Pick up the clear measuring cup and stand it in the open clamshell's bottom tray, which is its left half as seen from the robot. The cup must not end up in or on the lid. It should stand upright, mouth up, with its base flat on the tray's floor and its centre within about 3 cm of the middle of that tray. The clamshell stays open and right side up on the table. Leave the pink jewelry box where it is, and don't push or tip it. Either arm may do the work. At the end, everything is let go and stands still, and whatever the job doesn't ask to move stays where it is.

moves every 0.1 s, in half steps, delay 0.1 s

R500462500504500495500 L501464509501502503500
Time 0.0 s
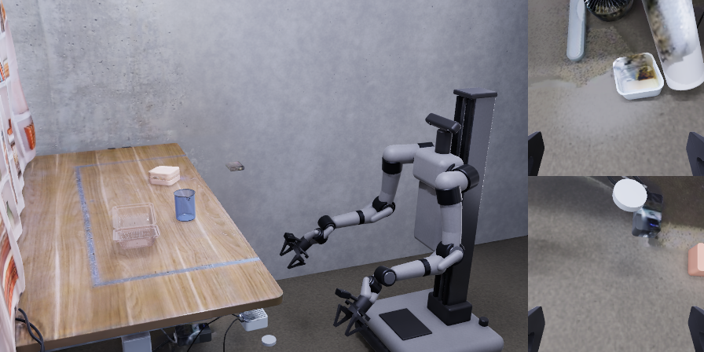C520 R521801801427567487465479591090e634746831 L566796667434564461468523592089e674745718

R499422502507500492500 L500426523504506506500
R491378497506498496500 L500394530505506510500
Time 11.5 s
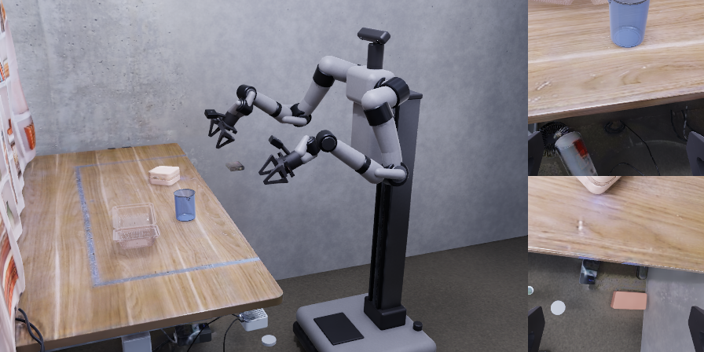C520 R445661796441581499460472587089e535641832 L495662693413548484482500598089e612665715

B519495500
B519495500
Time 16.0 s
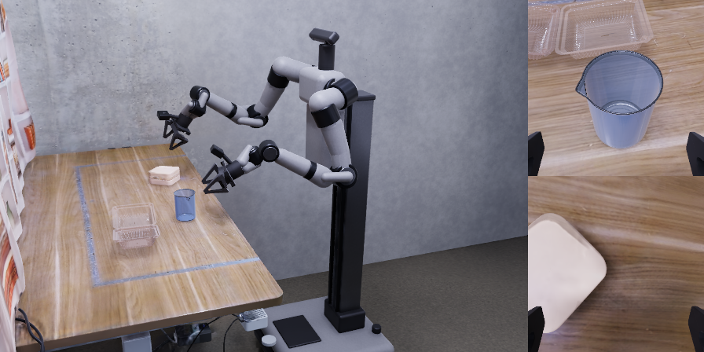C520 R401661791441581499460472587089e491641827 L447669688413546484482500598089e568665710

L499516504
L498516506
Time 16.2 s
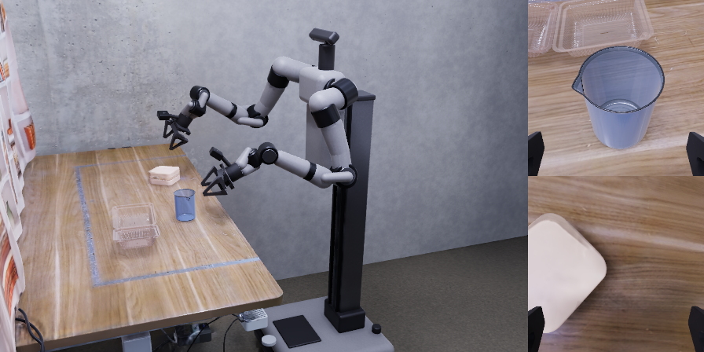C520 R401661791441581499460472587089e491641827 L447671689413546484482500598089e568665711

L497514503
L496516505499502497500
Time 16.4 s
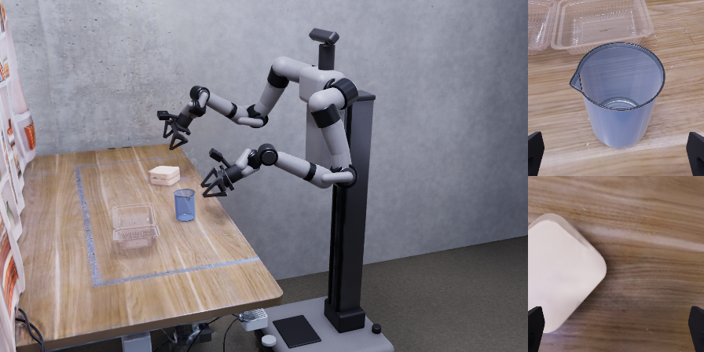C520 R401661791441581499460472587089e491641827 L446672689413546484482500598089e568665711

L496514505
L496514505e500502511
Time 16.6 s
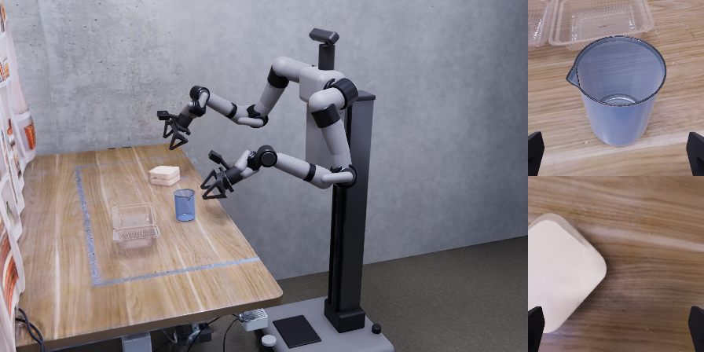C520 R401661791441581499460472587089e491641827 L446674689413547484482500598089e568665711

L499508504e500502513
L499502504
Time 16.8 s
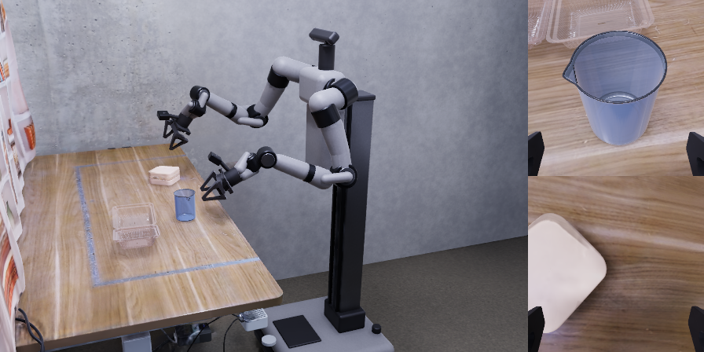C520 R401661791441581499460472587089e491641827 L446675689413547484483502599089e568665711

L501502504
L501502504
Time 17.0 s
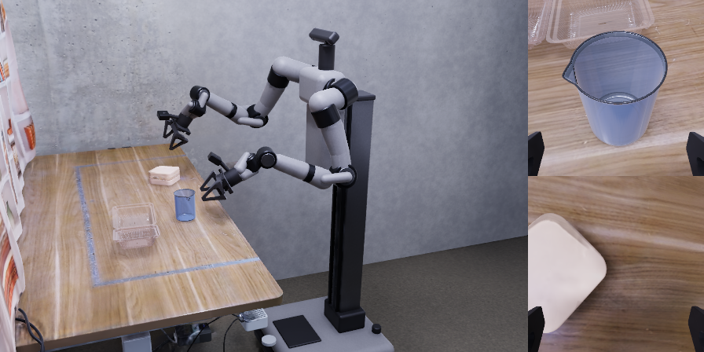C520 R401661791441581499460472587089e491641827 L446675689413547484483501599089e568665712

L501502504
L501502504
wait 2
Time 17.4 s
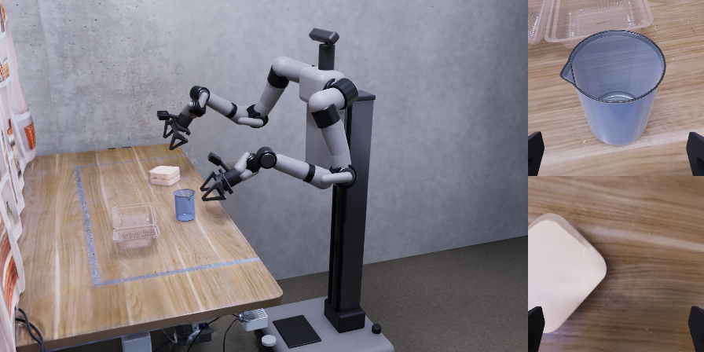C520 R401661791441581499460472587089e491641827 L446675689413547485483501599089e568665712

hold
hold
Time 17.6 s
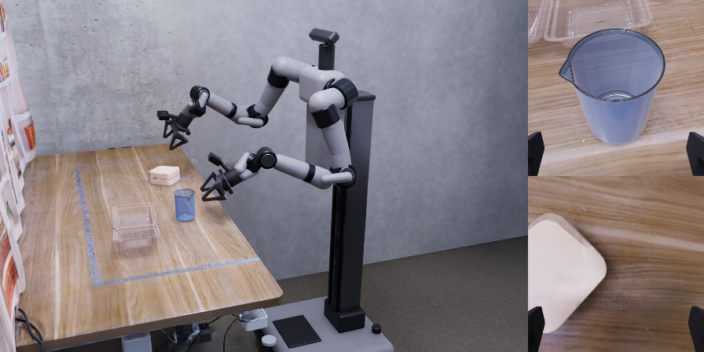C520 R401661791441581499460472587089e491641827 L446675689413547485483501599089e568665712

L485510499
L470520495502502501500
L454524492
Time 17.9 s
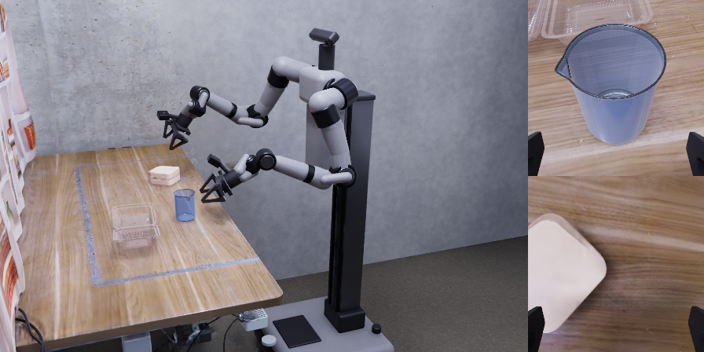C520 R401661791441581499460472587089e491641827 L444680690414549486484500599089e566665712

L439508486
L439500491
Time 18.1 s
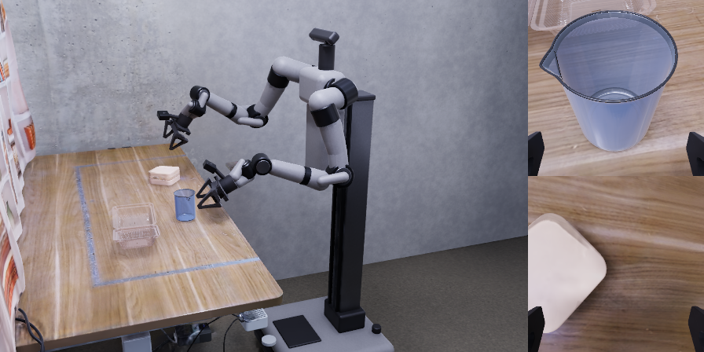C520 R401661791441581499460472587089e491641827 L439683688414548486484500599089e562665712

L446496491
L458488491
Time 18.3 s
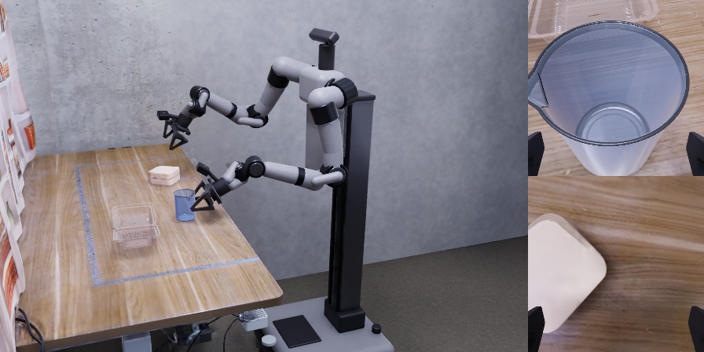C520 R401661791441581499460472587089e491641827 L434684688414548486484500599089e558664711

L470486495499502502500
L484486496
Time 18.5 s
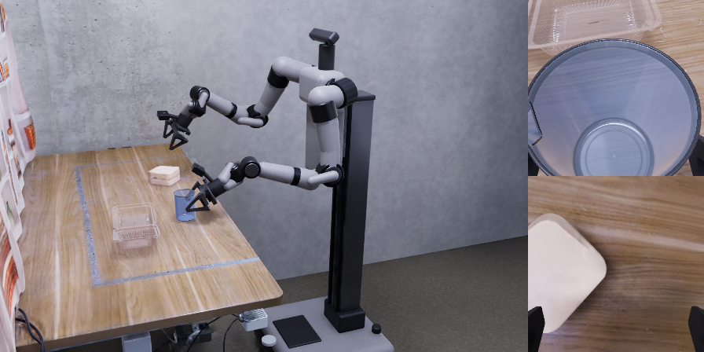C520 R401661791441581499460472587089e491641827 L431684687413548486484499599089e555663711

L491488497
L495490496499500502468
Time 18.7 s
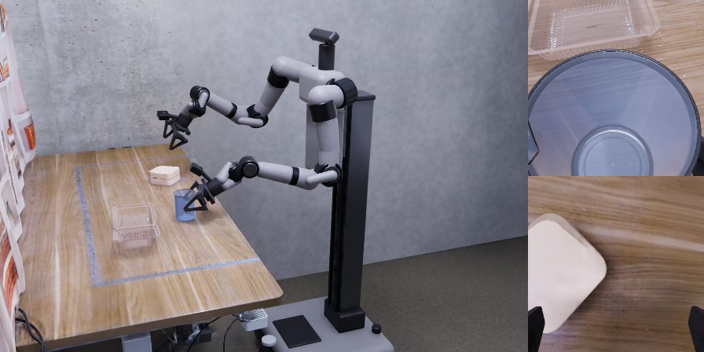C520 R401661791441581499460472587089e491641827 L431684687413548487485499599089e555663711

L496490499499500502468
L497490497499500502481
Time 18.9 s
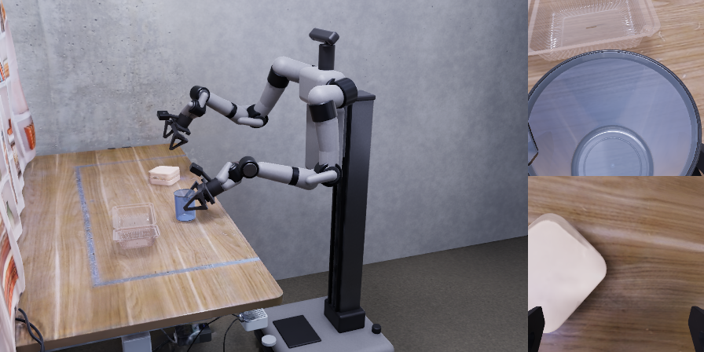C520 R401661791441581499460472587089e491641827 L431683687413548487485499599060e555663711

L497492497
L499492497
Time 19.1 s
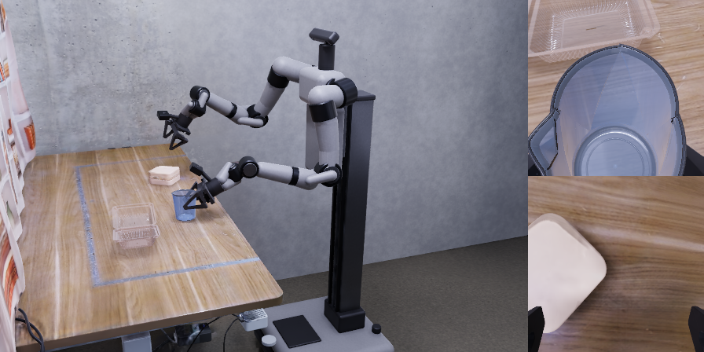C520 R401661791441581499460472587089e491641827 L430683687413548487485499599059e554663711

L499494497
L499494497
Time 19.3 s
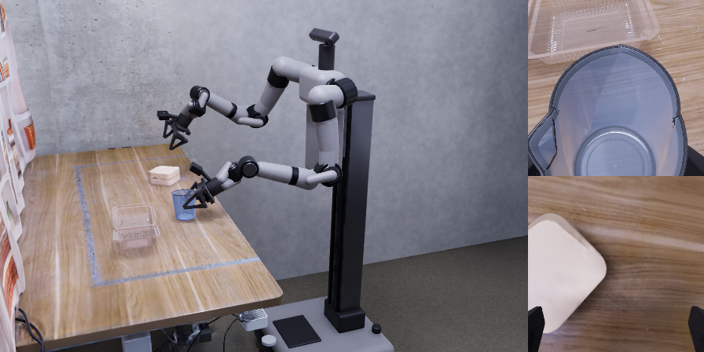C520 R401661791441581499460472587089e491641827 L430683687413548487485499599060e554663711

L499480497
L501464496
L506442483499496502500
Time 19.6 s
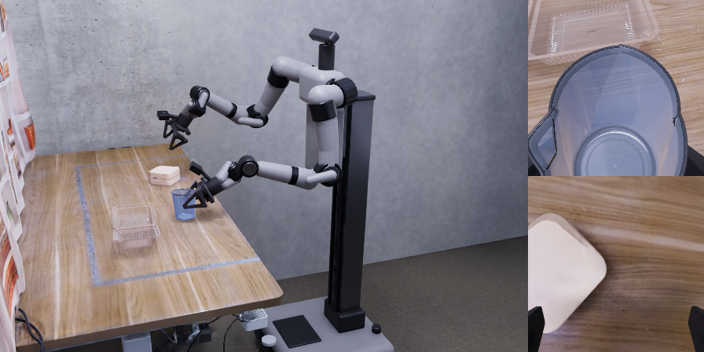C520 R401661791441581499460472587089e491641827 L430681688413548487485499599060e554663710

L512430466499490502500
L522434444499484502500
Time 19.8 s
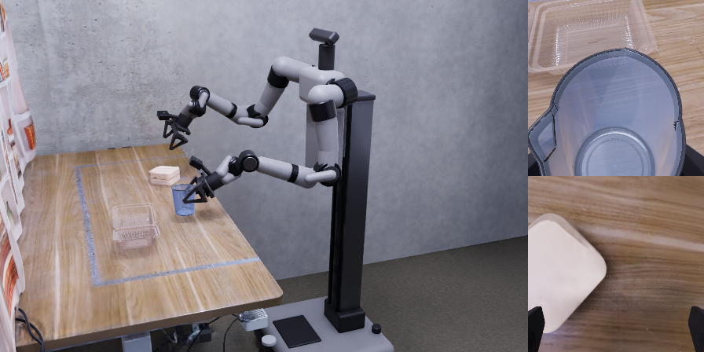C520 R401661791441581499460472587089e491641827 L431674685413548485483499599059e553662710

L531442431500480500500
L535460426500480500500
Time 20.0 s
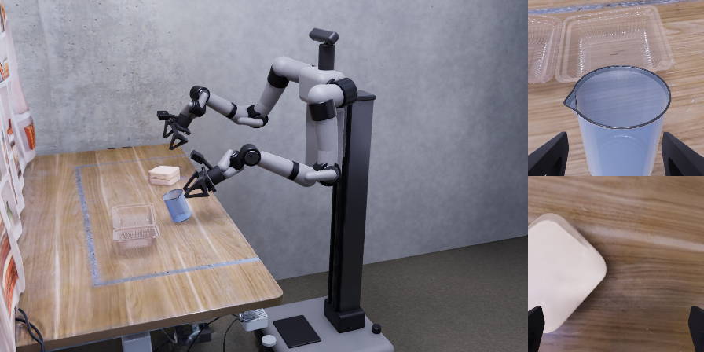C520 R401661791441581499460472587089e491641827 L434669678415548480477500597058e553662709

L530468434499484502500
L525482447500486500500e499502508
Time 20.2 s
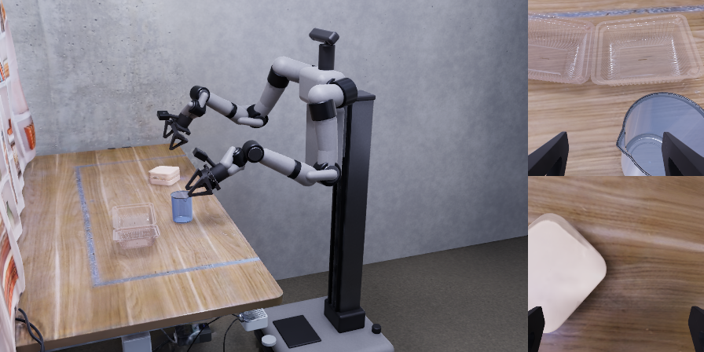C520 R401661791441581499460472587089e491641827 L437666671416547475471500596058e553662709

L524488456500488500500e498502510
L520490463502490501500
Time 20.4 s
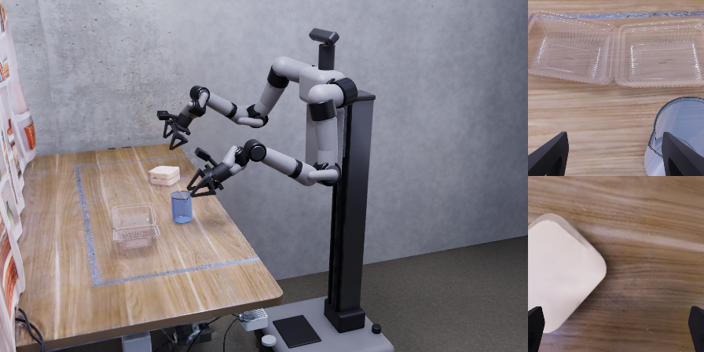C520 R401661791441581499460472587089e491641827 L439664666417547471467500594058e553662709

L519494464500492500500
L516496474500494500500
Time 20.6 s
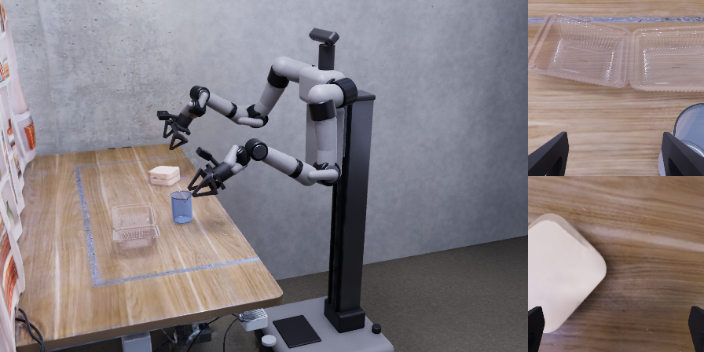C520 R401661791441581499460472587089e491641827 L441663662417547468464500593058e553662709

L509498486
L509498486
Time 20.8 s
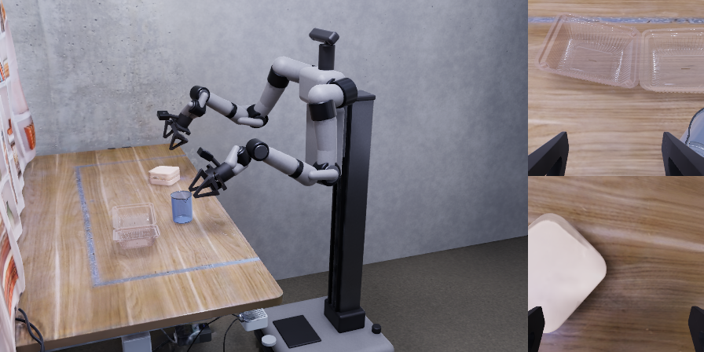C520 R401661791441581499460472587089e491641827 L442662661418546467463500593058e553662709

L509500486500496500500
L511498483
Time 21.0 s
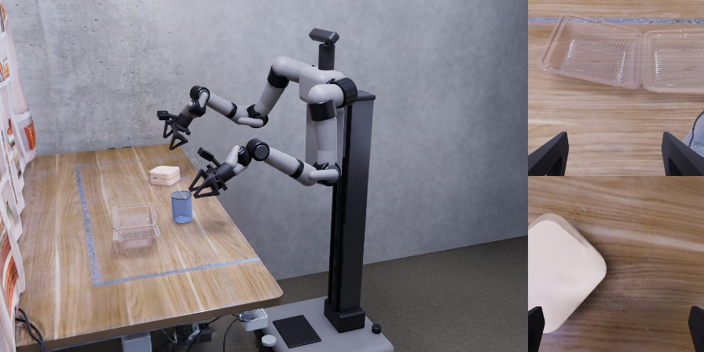C520 R401661791441581499460472587089e491641827 L442662659418546467462500593058e553662709

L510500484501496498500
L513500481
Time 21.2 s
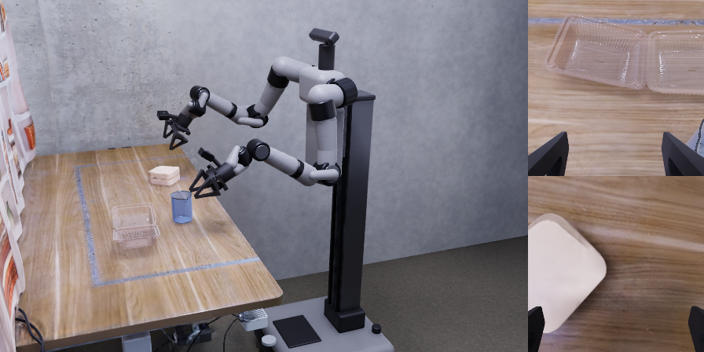C520 R401661791441581499460472587089e491641827 L443662658418546466461500592058e553662709

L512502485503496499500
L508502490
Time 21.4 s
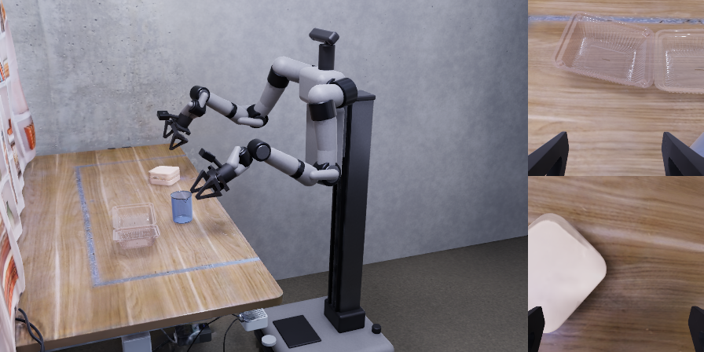C520 R401661791441581499460472587089e491641827 L444662656419547465460500592058e553662709

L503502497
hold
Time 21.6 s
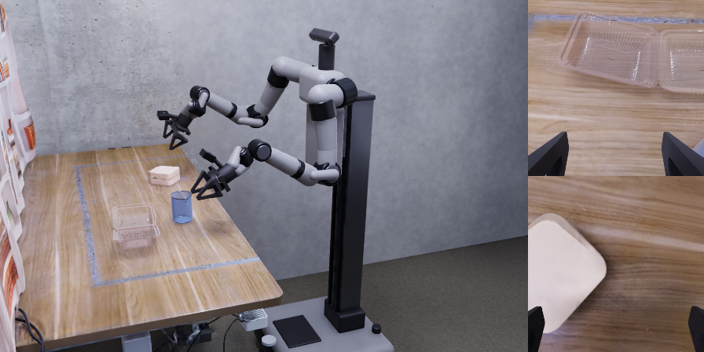C520 R401661791441581499460472587089e491641827 L444662656419547464460500592058e553662709

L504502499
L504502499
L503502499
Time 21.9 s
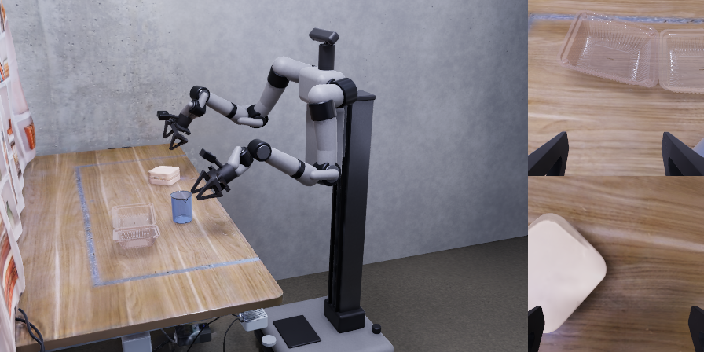C520 R401661791441581499460472587089e491641827 L444662656419547465460500592058e553662709

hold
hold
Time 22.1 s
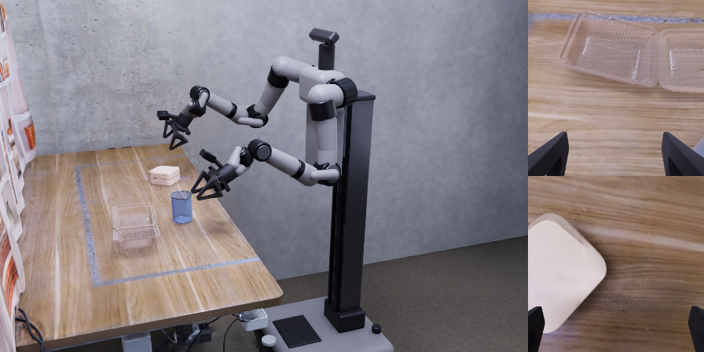C520 R401661791441581499460472587089e491641827 L444662656419547465460500592058e553662709

L500502523500504500532
L500502547500508500532
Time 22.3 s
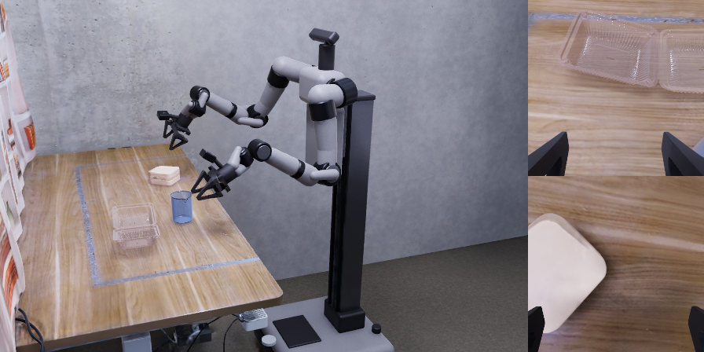C520 R401661791441581499460472587089e491641827 L444662656419547465460500592069e553662709

L498504570500512500520
L501512575500512500500
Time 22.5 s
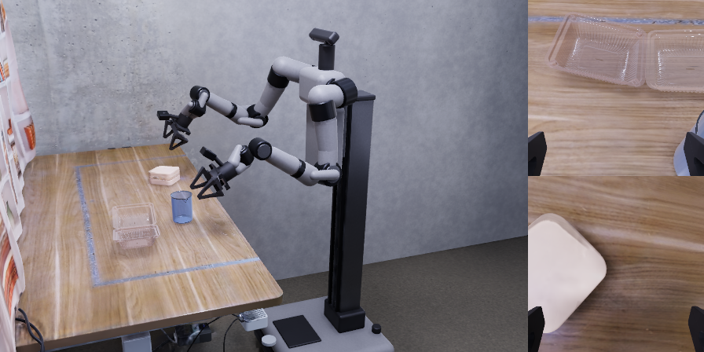C520 R401661791441581499460472587089e491641827 L444662662417546468463499593087e554663710

L502510558498510499500
L503514556498510499500
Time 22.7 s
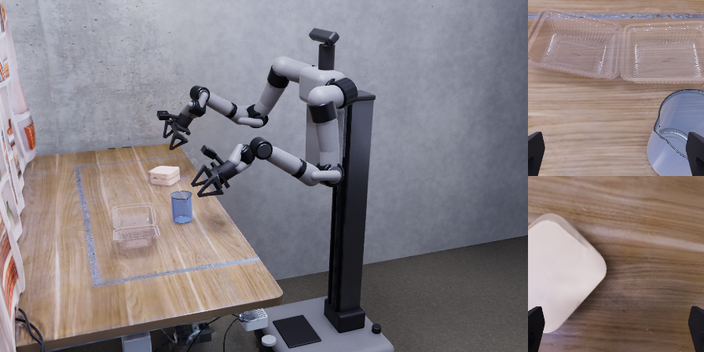C520 R401661791441581499460472587089e491641827 L443664671416547473469498595088e556664711

L502518558496510499500
L500520558498510499500
